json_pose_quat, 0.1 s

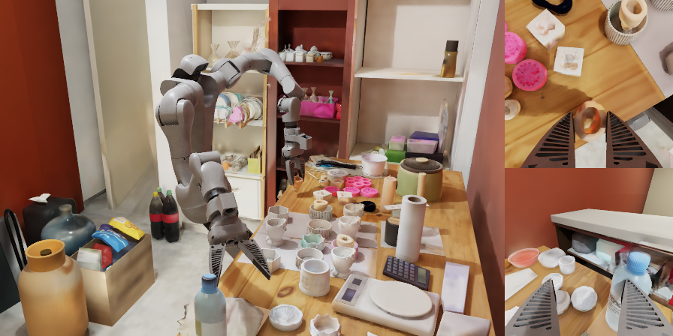R 178 -737 203, 52 -73 -44, -81 -58 0, 119. L 97 249 75, 14 -9 -99, -50 -87 1, 57. Base. Camera 479 -1609 821, -28 90 -34, 95 30 0
{"right": {"position": [0.178, -0.737, 0.203], "rotation": [0.242, 0.754, -0.388, 0.472], "gripper": 0.119}, "left": {"position": [0.097, 0.249, 0.075], "rotation": [0.024, 0.963, -0.255, 0.081], "gripper": 0.057}, "base": [0.000, 0.000, 0.000]}

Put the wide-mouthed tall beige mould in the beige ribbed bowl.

{"right": {"position": [0.177, -0.737, 0.202]}, "left": {"position": [0.105, 0.232, 0.111], "rotation": [0.027, 0.962, -0.259, 0.084], "gripper": 0.044}}
